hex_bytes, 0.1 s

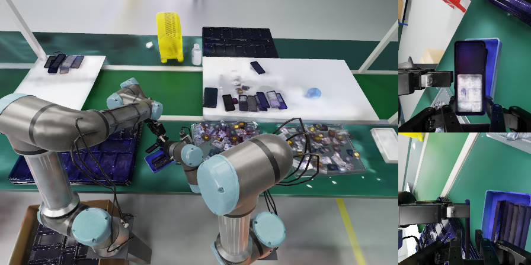R -162 910 543, -52 67 53, 47 74 -48, 26. L -156 934 599, 47 74 -48, -52 67 53, 52. Camera 1039, 2 82 57, 100 -3 0

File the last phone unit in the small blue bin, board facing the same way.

800802811800800800B3A7FE7FB7FE8008008009A6
